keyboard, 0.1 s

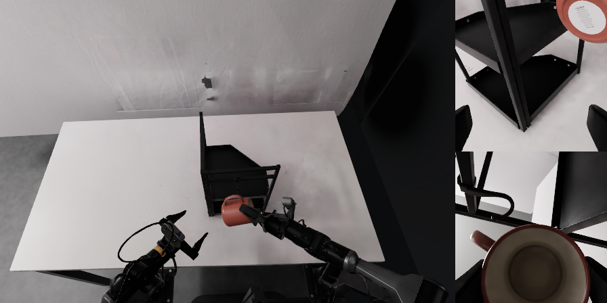R 50 808 281, -82 17 55, 33 92 19, 81. L -132 874 255, 60 36 71, 73 12 -67, 98. Camera 1062, -2 85 53, 100 2 0

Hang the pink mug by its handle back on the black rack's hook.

R> x17
